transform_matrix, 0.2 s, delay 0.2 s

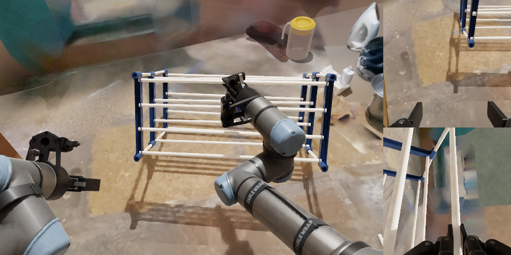R 723 -5 446, 87 46 -17, 20 -1 98, 13. L 375 359 422, 49 0 -87, -3 -100 -2, 88. Camera 7 -4 1057, 65 11 -75, 7 -99 -8
right matrix: -0.450 0.200 0.870 0.723 0.887 -0.010 0.461 -0.005 0.101 0.980 -0.173 0.446; gripper: 0.013
left matrix: 0.872 -0.034 0.488 0.375 -0.040 -0.999 0.002 0.359 0.487 -0.021 -0.873 0.422; gripper: 0.088

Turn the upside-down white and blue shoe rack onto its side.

right matrix: -0.452 0.178 0.874 0.692 0.888 -0.006 0.461 -0.003 0.088 0.984 -0.155 0.435; gripper: 0.000
